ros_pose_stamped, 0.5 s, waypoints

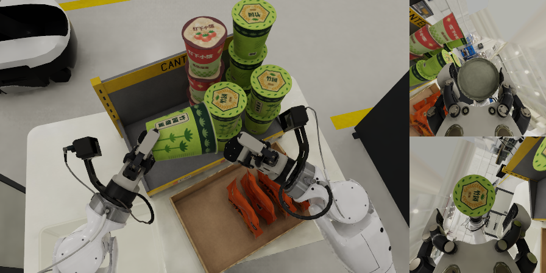R 428 -57 385, 67 70 24, 33 0 -94, 125. L 470 81 403, 64 -71 30, -42 0 91, 83. Camera 196 63 897, 44 -13 -89, -28 -96 0
right_pose: {position: {x: 0.4276, y: -0.0567, z: 0.3852}, orientation: {x: -0.598, y: 0.158, z: -0.380, w: 0.688}}
right_gripper: {position: 0.1249}
left_pose: {position: {x: 0.4702, y: 0.0805, z: 0.4025}, orientation: {x: 0.580, y: 0.122, z: 0.404, w: 0.697}}
left_gripper: {position: 0.0833}

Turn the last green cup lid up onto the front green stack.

right_pose: {position: {x: 0.4666, y: -0.0147, z: 0.4020}, orientation: {x: -0.599, y: 0.158, z: -0.379, w: 0.687}}
right_gripper: {position: 0.1262}
left_pose: {position: {x: 0.4702, y: 0.0805, z: 0.4026}, orientation: {x: 0.580, y: 0.122, z: 0.405, w: 0.697}}
left_gripper: {position: 0.0419}
